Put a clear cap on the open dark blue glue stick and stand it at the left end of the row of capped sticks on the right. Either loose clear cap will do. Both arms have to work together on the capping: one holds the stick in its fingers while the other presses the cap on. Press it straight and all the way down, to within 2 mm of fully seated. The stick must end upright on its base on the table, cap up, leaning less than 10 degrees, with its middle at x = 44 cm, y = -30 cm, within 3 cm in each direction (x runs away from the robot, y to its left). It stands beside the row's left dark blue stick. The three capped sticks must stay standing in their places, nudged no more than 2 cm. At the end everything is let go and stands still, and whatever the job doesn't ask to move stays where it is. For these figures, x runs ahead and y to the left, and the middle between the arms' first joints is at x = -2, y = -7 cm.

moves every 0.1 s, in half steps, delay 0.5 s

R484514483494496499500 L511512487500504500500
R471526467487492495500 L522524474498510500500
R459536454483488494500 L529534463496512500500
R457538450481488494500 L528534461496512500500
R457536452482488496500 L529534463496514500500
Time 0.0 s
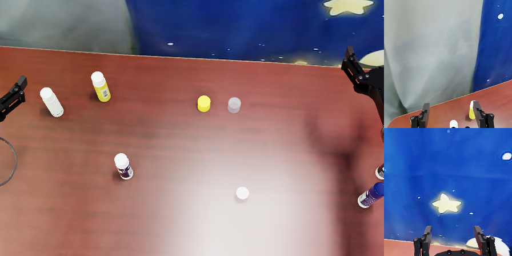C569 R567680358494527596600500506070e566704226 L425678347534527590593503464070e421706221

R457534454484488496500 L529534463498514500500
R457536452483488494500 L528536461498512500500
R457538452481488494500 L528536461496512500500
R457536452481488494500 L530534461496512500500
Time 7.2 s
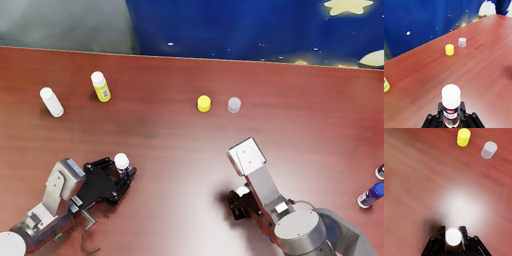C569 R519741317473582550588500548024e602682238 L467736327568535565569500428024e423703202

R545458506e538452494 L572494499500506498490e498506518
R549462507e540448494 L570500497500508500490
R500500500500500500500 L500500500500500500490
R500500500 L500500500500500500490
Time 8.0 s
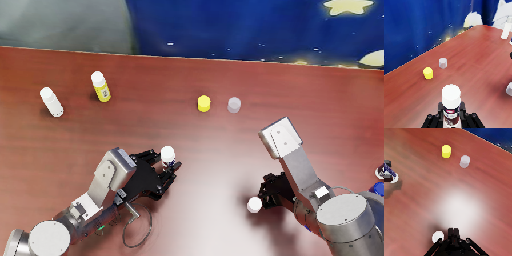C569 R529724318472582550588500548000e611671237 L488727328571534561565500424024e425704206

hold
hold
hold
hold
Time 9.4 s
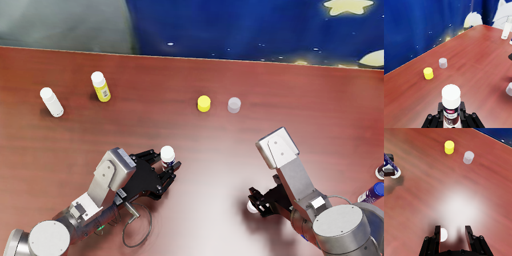C569 R528727314472582550587500549045e611672235 L488727327571534561565500424024e425704206

R492528505
R492522505
R494518503
R496516504
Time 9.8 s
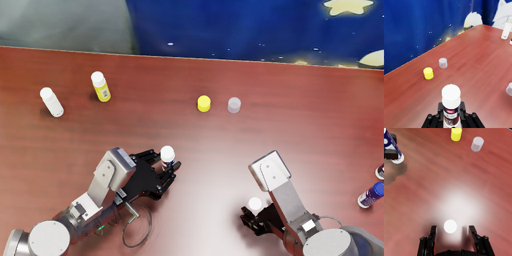C569 R526734309473582551587499549053e611674232 L488727327571534561565500424024e425704206

R496516504
R497516506
R497514506
R498510504
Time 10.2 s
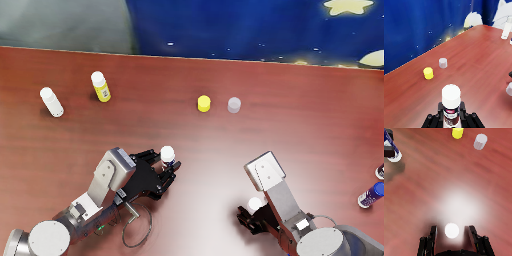C569 R525738310473582551587499549053e609676233 L488727327571534561565500424024e425704206

R498504502
hold
hold
hold
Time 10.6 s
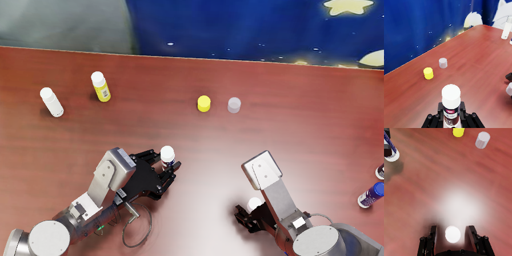C569 R524740311473582550587499549053e608677234 L488727327571534561565500424024e425704206

hold
R502502502500500500460
R502502500500500500460
R502500500500500500460
R502500500500500500476
R502500500500500500476
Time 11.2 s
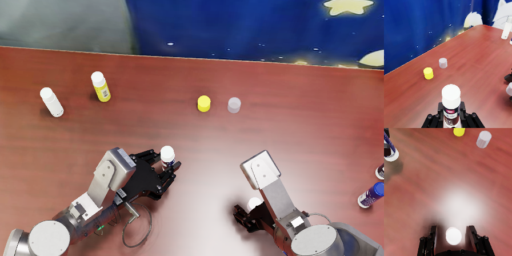C569 R524741312473582550587499549053e608677234 L488727327571534561565500424024e425704206

R500500500500500500476
hold
hold
hold
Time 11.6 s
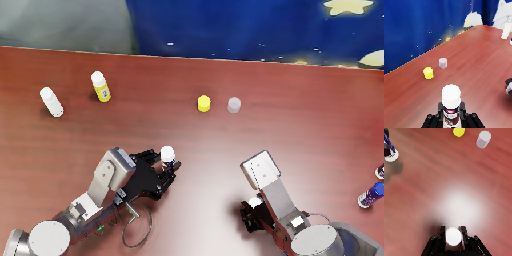C569 R524741312473582550587499549024e608677234 L488727327571534561565500424024e426704206

hold
R506478501 L524500500500502500490
R510456503 L548500499500504500490
R519436508 L570498499500506498490
R525430510 L576498501500506498490
R525438510 L568498500500506500490e501506530
R537448513 L568496500500508500490e495506533
R549454513500498500490 L572500499502508502490
R552460515 L566498500502506500490
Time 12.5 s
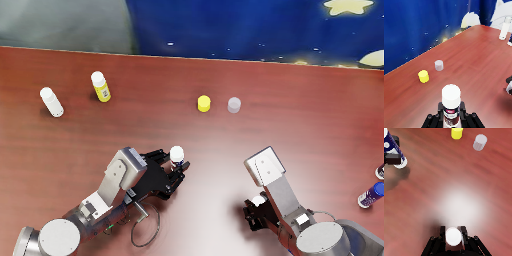C569 R525736312472582550587500549024e609675234 L494727327572535560564500423024e427705207

R556468519502498500490 L570498499500506498490
R562474516502496500490 L572498501500506500490e510504539
R566478518 L568496500500506498490e502504540
R566478518500498498490 L566498498500508500490
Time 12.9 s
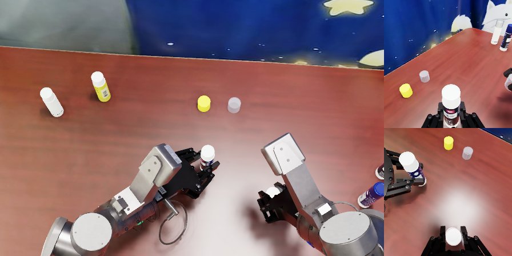C569 R531725313472582550587500549024e614669232 L507727328574535557561500421024e429706213

R568478520 L572502499500508500490
R568480520502498498490 L568496500502506500490
R564480518 L568496500502506500490e514500543
R568478518500498500490 L572496501500508500490e513498551
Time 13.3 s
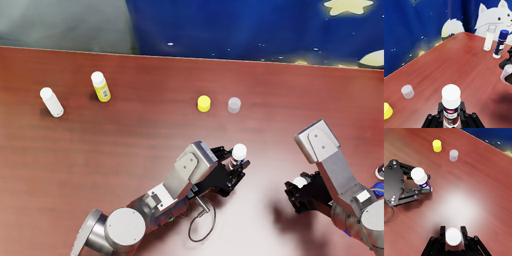C569 R542719316470582549586500551024e619661228 L521727328577534554558500418024e433707218

R564478518 L566500500500508502490
R552482517502500498490 L568498500500506500490
R539486512 L572502499500508500490e524494546
R531488511 L566500500502508500490e515492551
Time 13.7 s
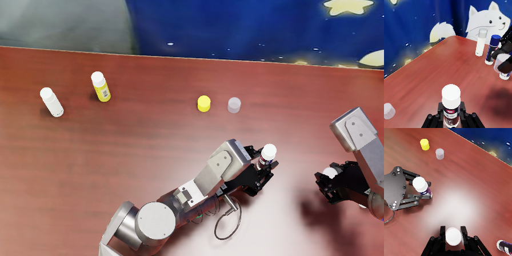C569 R554715318469582548584500554024e622653223 L534727328579534551554500416024e438708225

R519494506 L558506501
R506498503 L554512499
L548512497
L536510501e505492534
